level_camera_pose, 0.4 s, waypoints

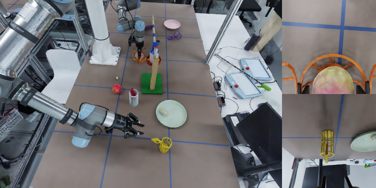R 16 761 297, 84 54 -7, 8 0 100, 40. L 3 948 1108, 0 100 0, 1 0 100, 88. Camera 996, 1 82 57, 100 -2 0
R504690324584554493508500600040 L501737527500600500501500600088

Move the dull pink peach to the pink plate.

L500740527500600500501500600047
